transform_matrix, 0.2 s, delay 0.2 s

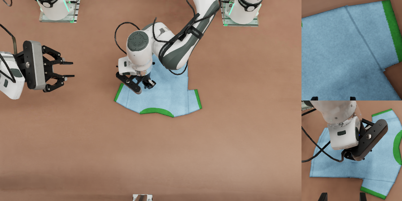R 554 -244 390, -36 58 -73, 92 10 -37, 39. L 474 -16 94, 0 0 -100, -64 -77 0, 39. Camera 873 28 1040, -32 -1 -95, -2 100 0
right matrix: 0.137 0.925 -0.356 0.554 0.806 0.105 0.582 -0.244 0.575 -0.366 -0.731 0.390; gripper: 0.039
left matrix: 0.772 -0.636 0.003 0.474 -0.636 -0.772 0.001 -0.016 0.002 -0.003 -1.000 0.094; gripper: 0.039

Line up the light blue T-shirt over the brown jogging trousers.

right matrix: 0.137 0.925 -0.356 0.554 0.806 0.105 0.582 -0.244 0.576 -0.366 -0.731 0.390; gripper: 0.038
left matrix: 0.957 -0.289 0.020 0.432 -0.289 -0.957 0.006 -0.051 0.018 -0.012 -1.000 0.087; gripper: 0.038
